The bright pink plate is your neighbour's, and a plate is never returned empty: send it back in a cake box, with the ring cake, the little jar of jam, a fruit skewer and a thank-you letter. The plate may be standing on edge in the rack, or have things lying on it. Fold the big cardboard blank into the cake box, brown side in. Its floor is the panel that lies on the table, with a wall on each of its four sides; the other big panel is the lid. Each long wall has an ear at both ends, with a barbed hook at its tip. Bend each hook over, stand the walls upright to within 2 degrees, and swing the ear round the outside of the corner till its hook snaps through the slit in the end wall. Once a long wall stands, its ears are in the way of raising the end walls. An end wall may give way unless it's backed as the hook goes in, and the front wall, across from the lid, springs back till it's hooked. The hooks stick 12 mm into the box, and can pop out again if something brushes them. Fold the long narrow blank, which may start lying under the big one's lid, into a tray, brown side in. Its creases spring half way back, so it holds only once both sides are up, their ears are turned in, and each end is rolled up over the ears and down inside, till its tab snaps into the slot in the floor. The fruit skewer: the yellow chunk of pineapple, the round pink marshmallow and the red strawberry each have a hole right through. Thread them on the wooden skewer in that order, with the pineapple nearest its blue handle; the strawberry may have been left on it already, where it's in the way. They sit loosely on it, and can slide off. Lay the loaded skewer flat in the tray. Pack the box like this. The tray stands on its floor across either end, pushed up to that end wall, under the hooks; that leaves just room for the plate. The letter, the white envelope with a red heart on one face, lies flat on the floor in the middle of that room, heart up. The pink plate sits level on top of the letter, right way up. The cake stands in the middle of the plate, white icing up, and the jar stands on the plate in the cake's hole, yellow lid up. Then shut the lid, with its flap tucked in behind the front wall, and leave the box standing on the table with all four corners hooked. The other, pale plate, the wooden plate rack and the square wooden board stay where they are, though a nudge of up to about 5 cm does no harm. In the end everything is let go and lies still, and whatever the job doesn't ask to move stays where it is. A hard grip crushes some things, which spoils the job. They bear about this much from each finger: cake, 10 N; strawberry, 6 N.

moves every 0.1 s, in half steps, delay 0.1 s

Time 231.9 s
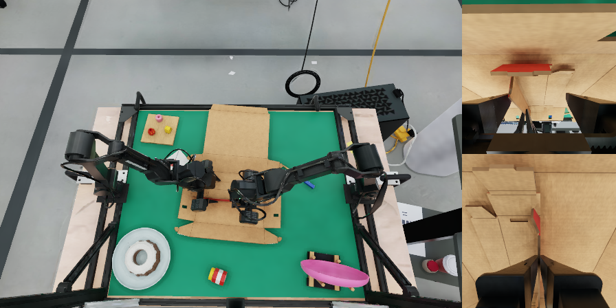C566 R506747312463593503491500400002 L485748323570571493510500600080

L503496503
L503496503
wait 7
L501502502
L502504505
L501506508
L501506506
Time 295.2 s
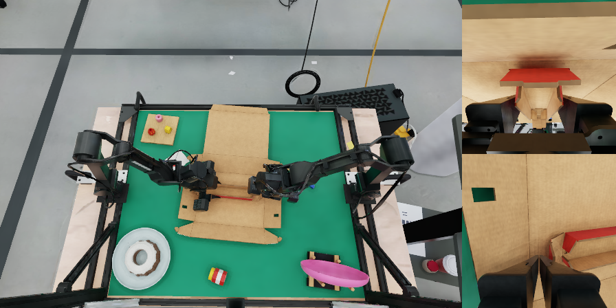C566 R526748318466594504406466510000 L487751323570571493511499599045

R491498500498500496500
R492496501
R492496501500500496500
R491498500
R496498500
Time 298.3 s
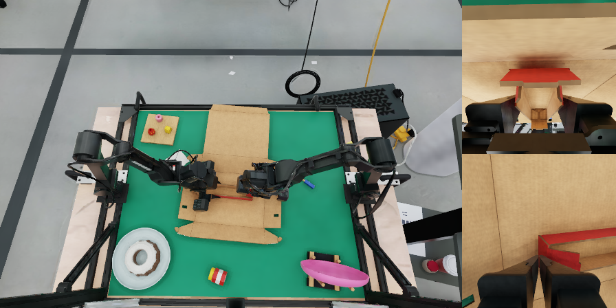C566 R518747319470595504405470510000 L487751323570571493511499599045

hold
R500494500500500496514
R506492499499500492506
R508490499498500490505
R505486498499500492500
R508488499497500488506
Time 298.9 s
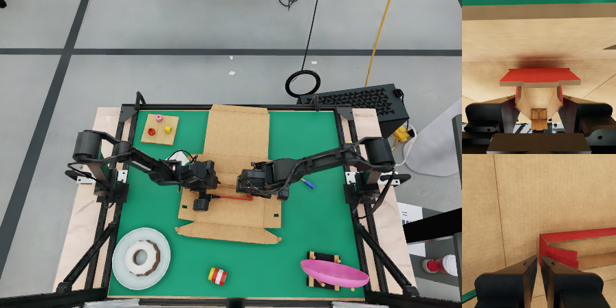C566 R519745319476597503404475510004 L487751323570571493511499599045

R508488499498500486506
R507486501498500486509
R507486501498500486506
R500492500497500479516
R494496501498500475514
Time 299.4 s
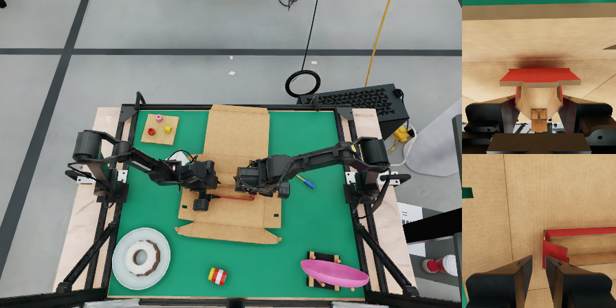C566 R520742319488599501401488511019 L487751323570571493511499599045

R489500500499500478517
R489502500499500483510
R491508500499500492500
R494512501
R496510502
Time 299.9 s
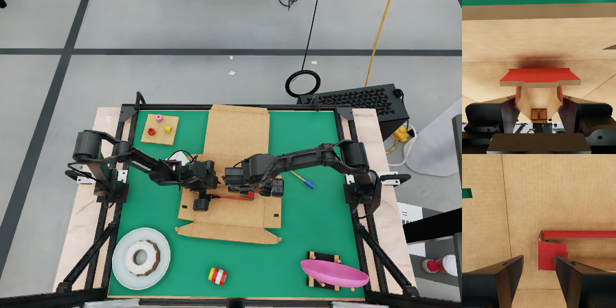C566 R517743319500600500401500511035 L487751323570571493511499599045

R498510501
R497510499
R496508500
R497508499499500498488
R498510501499500498488
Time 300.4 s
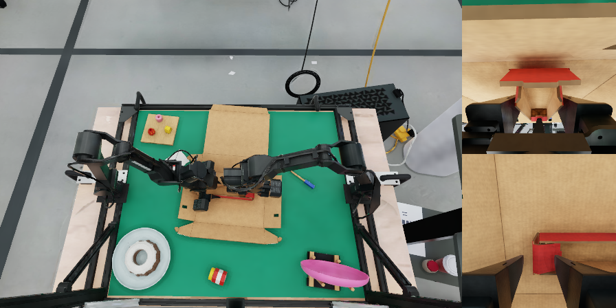C566 R516745319500600500401500511032 L487751323570571493511499599045

R500510500500500500492
R500510500
R500512500
R502508499
R504508498501500497492
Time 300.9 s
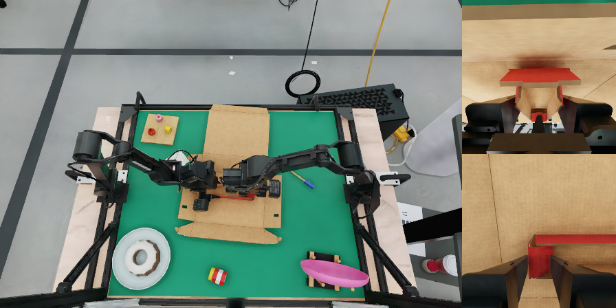C566 R515747319500600500401500511024 L487751323570571493511499599045

R503510501501500497492
R503512501499500498494
R502512499
R504512500499500498493
R504510500499500498493
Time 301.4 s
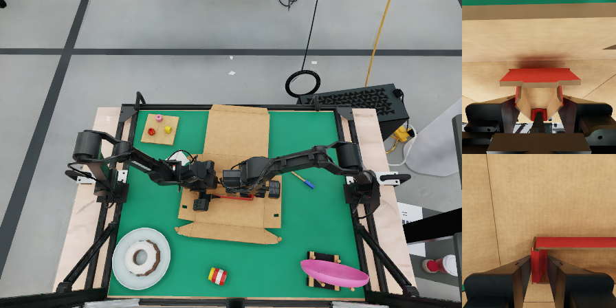C566 R516749319500600500401500511014 L487751323570571493511499599045

R503506501500500500492
R502504499500500500495
hold
hold
hold
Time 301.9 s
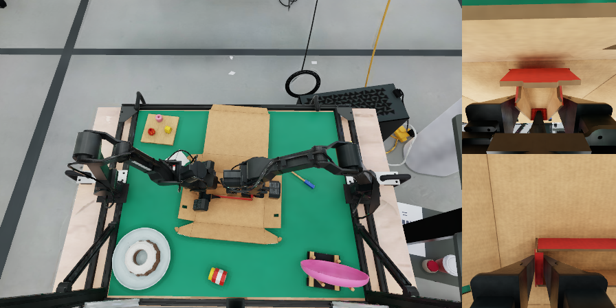C566 R516749319500600500401500511008 L487751323570571493511499599045

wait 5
R501502502502500499510
R502502499502500499510
R500502500500500500507
hold
hold
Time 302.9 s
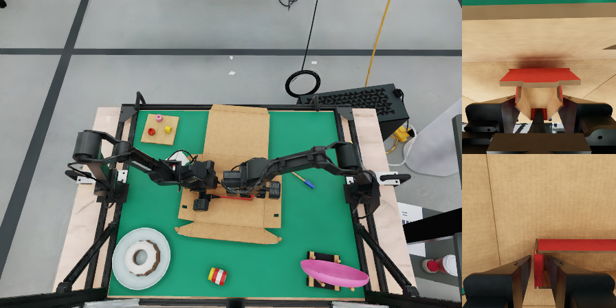C566 R516750320501600500401501511017 L487751323570571493511499599045

hold
R500488500503496501500
R500476500503492501500
R500468500503492503500
R500468500503490503500
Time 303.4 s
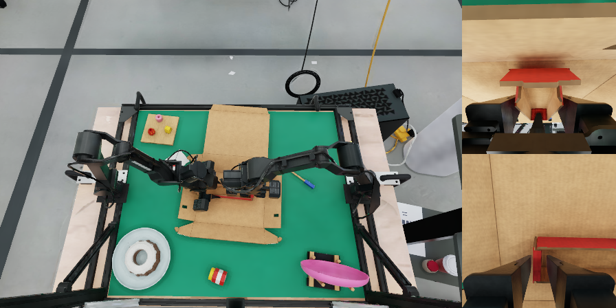C566 R516746319500600501400500507017 L487751323570571493511499599045

R501480502503494503500
R498486501510484507500
R499488503514472511500
R496486502516464512508
R496486502516464512508
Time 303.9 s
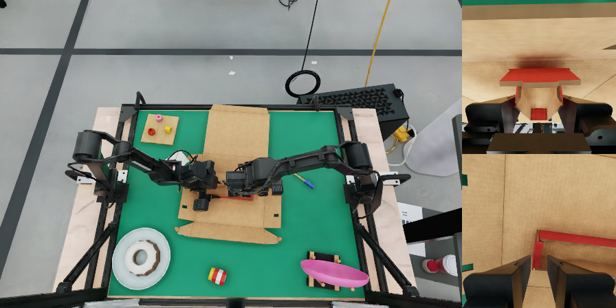C566 R516742319492599509401493488020 L487751323570571493511499599045

R495486502516466512509
R495486502517466514505
R490490502516464512508
R487490501516466512506
R486492502516466512508
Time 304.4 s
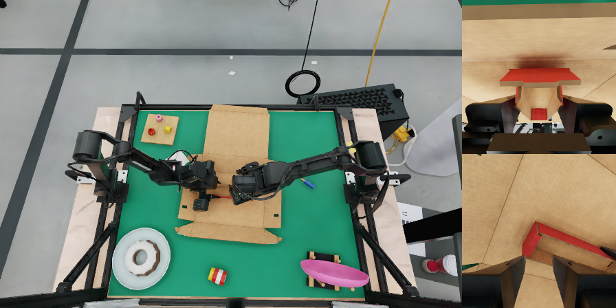C566 R514739320477596517411486458033 L487751323570571493511499599045

R486498504517466514505
R486502504517464514508
R486504502516464512506
R487504501516466512508 L500502500500500500516
R490508502518466512505 L500502500500500500516
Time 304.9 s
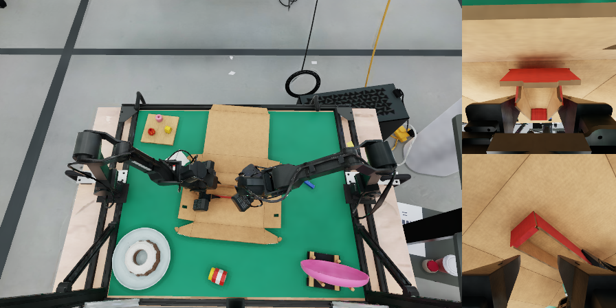C566 R511740320460590520430484431045 L486751324570571494510499599049

R493508503516474511508 L498488501500500504511
R494506501510480509506 L497478499500502509500
R496504500507484506500 L502468499500502511500
R496504502507484506500 L507462501501500508500
R497502499506488504500 L505470502
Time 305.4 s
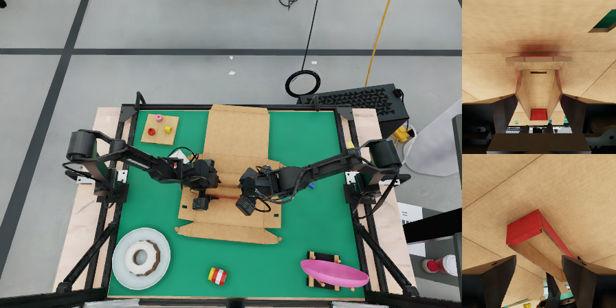C566 R509741320450585519445487417052 L485747323564577493511499599060

R496506500508482508505 L501474502503500516500
R494508501514472511505 L500470500503500527500
R496508500510478509500 L500474500503500521500
R496506500510478509500 L495482502502500519500
R496510502513472510500 L490482502503500523500
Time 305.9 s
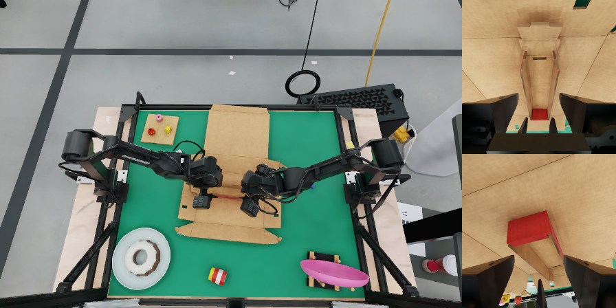C566 R508743320442579517461490409057 L485742323551586495511500599060

R496512500516466512500 L484480503504500529500
R495510498517464514500 L476488504503500531500
R494518501513476510500 L480490504502500525500
R494526501507486506500 L484494503504500518500
R494528501503492503500 L486498504503500516500
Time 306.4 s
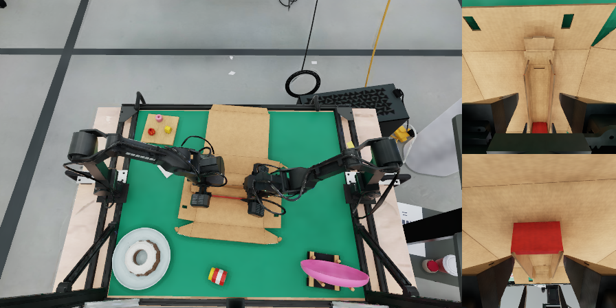C566 R507747320431572509485499401057 L478740324527596497511500599060

R496530500503490503500 L488496503503498516500
R496518500503492503500 L494496501502500510500
R497508499 L487496501503500516500
L477498503503500527500
L482496504502498523500
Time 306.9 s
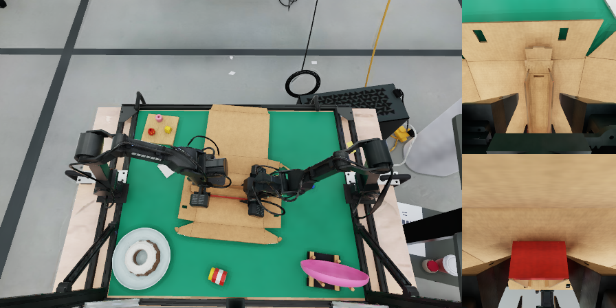C566 R506751320430571507490500400057 L473740325510600500512499599060

R501502502500502500483 L482502504501500517500
R501502502500502500483 L486506504502500510500
R500500500499500498489 L487504501501500508500
R500502500499500498495 L495508502
R500500500500500500495 L501512502
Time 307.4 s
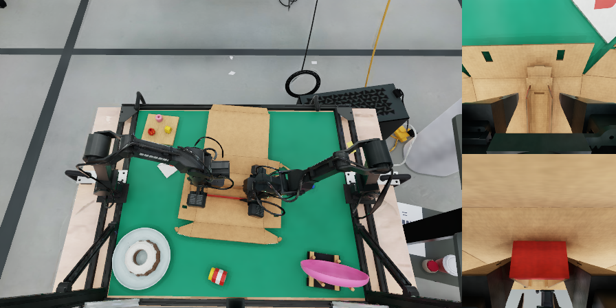C566 R506751320430571507490500401045 L469742325499600501511500599060

R500500500500500500495 L503516501
R500502500500500500505 L503514501
L503512501
L504504500
L504504500
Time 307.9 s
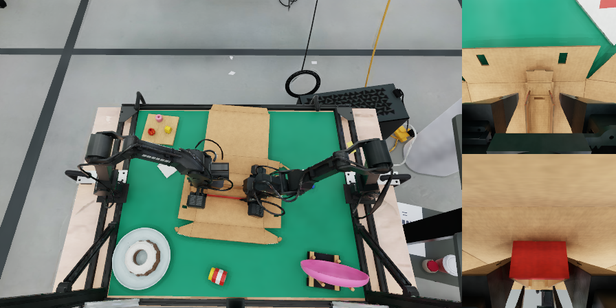C566 R506751320430571507490500401045 L469746325499600501511500599060

L504506500
L504508500
L505504502
L504500500501500497490
L504498500501500497490
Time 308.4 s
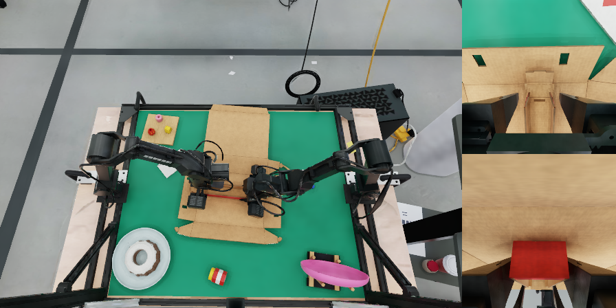C566 R506751320430571507490500401045 L469747325499600501511500599057

L505498502501500497494
L505498502
L504498500
L504496500
L501498502500500500492
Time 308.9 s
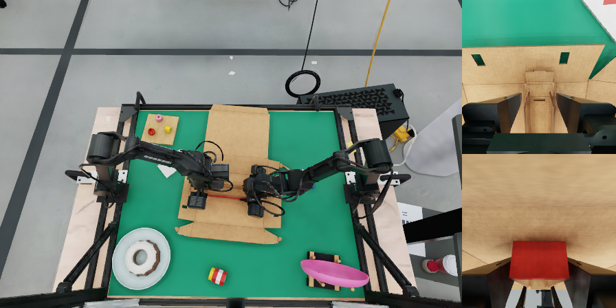C566 R506751320430571507490500401045 L469747325499600501512499599051

L502500499500500500492
L502498499500500500495
hold
hold
hold
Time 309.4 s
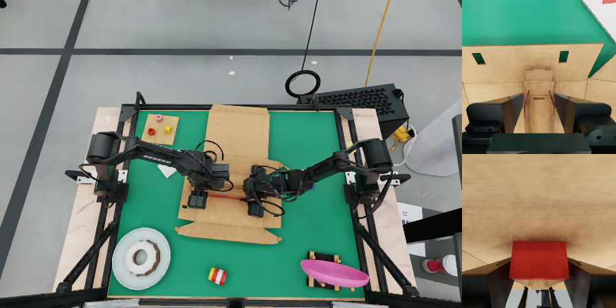C566 R506751320430571507490500401045 L470747325500600501512499599043

L501500502500500500486
L501500502500500500486
L502500499500500500482
L504500498500500500489
L506500499499500498486
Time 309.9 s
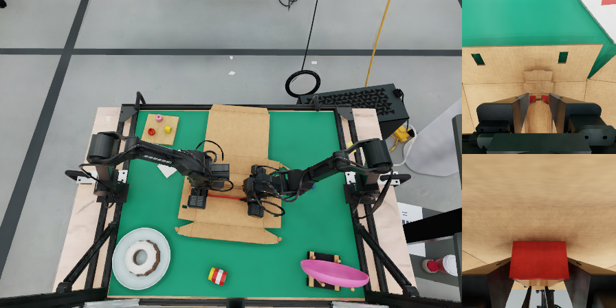C566 R506751320430571507490500401045 L470747325499600501512499599022

L509500500499500498491
L509500500500500500491
L508500499
L506500499
L506500499
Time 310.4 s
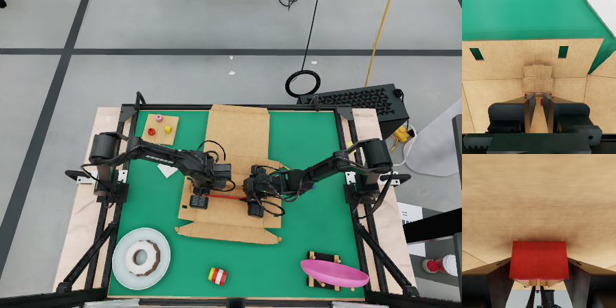C566 R506751320430571507490500401045 L471747325500600501512499599009

L508500499
L506500499
L506500499
L508500499
L506500499
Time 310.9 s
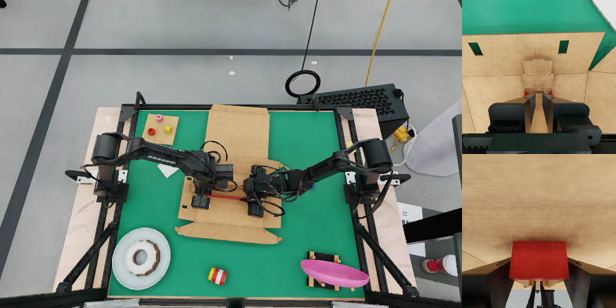C566 R506751320430571507490500401045 L473747325500600501512499599009

hold
hold
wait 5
L487498501
L475496502
L479498503
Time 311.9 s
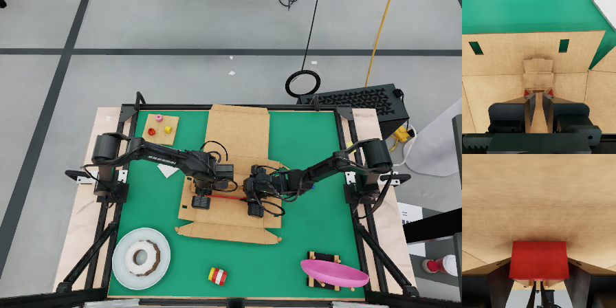C566 R506751320430571507490500401045 L471747325499600501512499599008

L489472500500496500500
L494446501497492499500
L494452501496478495500
L489476500493466494500
L487492501493462494500
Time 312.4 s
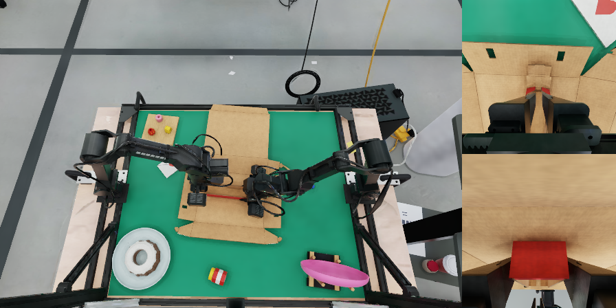C566 R506751320430571507490500401045 L469739325502600499498501600008

L485494500491464495500
L483496501490464493500
L483496501492462492500
L483498501493462494500
L482500499493462494500
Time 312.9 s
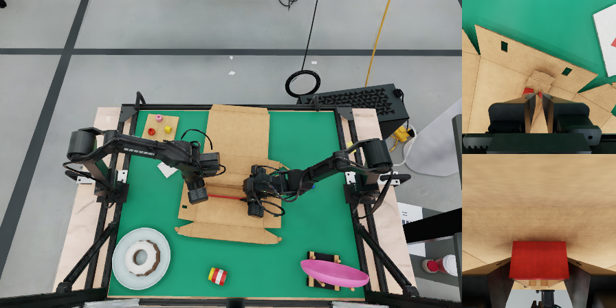C566 R506751320430571507490500401045 L465738326509599494466508594008

L483500501491462495500
L483500501491462495500
L483498501492464492500
L480500500493462494500
L483500501493462494500
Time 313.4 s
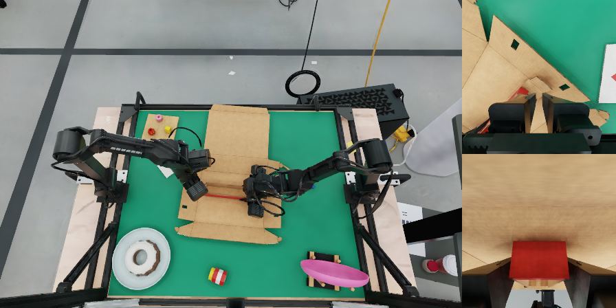C566 R506751320430571507490500401045 L461738326516598492439516577008

L483500501491462495500
L483502501490464493500
L483502501492464492500
L485504500493462494500
L485506500493462494500
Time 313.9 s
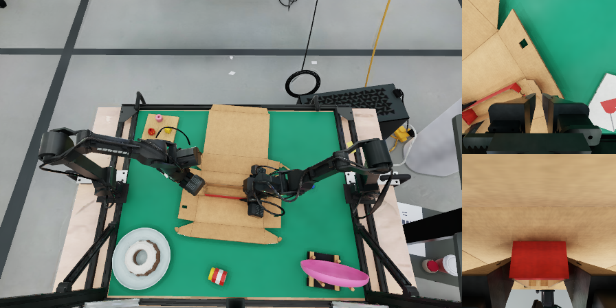C566 R506751320430571507490500401045 L457738326524597492418525552008

L489512500493464494492
L492514501492464492492
L498516501490462493500
L500518500491462495500
L504522500494472496500
